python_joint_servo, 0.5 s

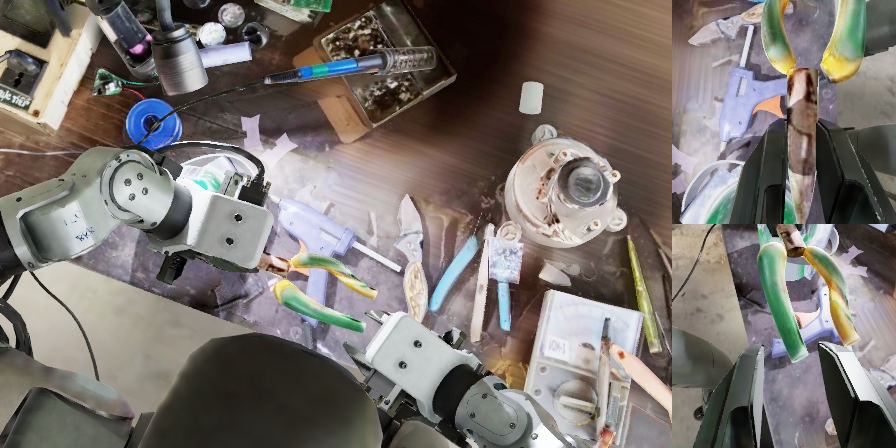R joints -32 -71 52 -47 45 24 11, 154 -18 138, 17 79 -58, 97 -23 -3, 29. L joints -22 78 -22 -36 -33 35 -53, 179 104 128, -1 -63 -78, -100 -4 5, 14. Camera 111 -7 1017, 14 6 -99, 39 -92 0
right.servo_j([-0.563, -1.231, 0.906, -0.819, 0.790, 0.422, 0.188])
right.gripper.move(0.029)
left.servo_j([-0.380, 1.366, -0.381, -0.628, -0.578, 0.603, -0.926])
left.gripper.move(0.014)

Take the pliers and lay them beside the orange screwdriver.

right.servo_j([-0.467, -1.336, 0.852, -0.832, 0.825, 0.316, 0.132])
right.gripper.move(0.028)
left.servo_j([-0.132, 1.509, -0.125, -0.559, -0.722, 0.471, -0.922])
left.gripper.move(0.000)
